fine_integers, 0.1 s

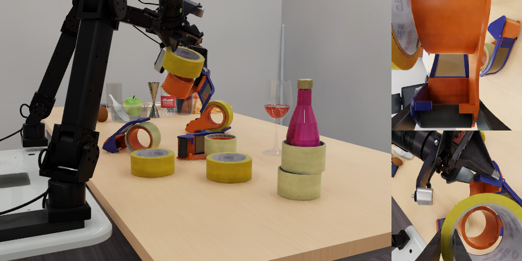R 330 51 290, 26 62 -74, 59 -71 -39, 12. L 426 92 203, 10 -85 -51, -24 48 -84, 60. Camera -103 -1048 288, 41 89 -18, 91 -42 0
33039,5126,28999,-23979,-6833,-6027,1179,42648,9218,20342,4145,-26750,15313,5994

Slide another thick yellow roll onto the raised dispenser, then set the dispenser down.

33054,5186,27485,-24253,-6763,-5963,0,42646,9231,20296,4132,-26759,15310,1871
